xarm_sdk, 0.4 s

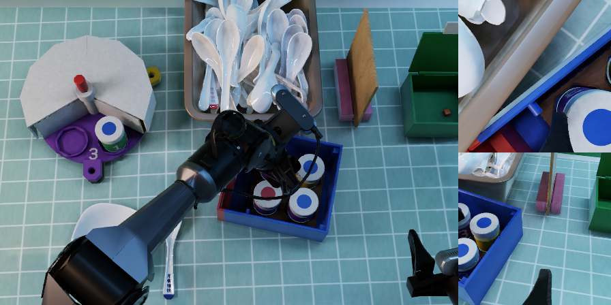R 226 -254 191, 87 16 -48, 18 -98 1, 69. L 382 -40 82, 23 -29 -93, -79 -62 0, 52. Camera 53 40 1034, 33 0 -94, -1 -100 0
right.set_servo_cartesian([226.0, -253.7, 191.2, 178.9, -61.6, 11.6])
right.set_gripper_position(591)
left.set_servo_cartesian([382.3, -39.7, 82.3, -179.8, -21.7, -51.9])
left.set_gripper_position(442)

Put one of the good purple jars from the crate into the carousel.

right.set_servo_cartesian([226.0, -253.7, 191.2, 178.7, -61.4, 11.8])
right.set_gripper_position(600)
left.set_servo_cartesian([381.5, -39.0, 59.9, -179.7, -21.4, -51.9])
left.set_gripper_position(436)
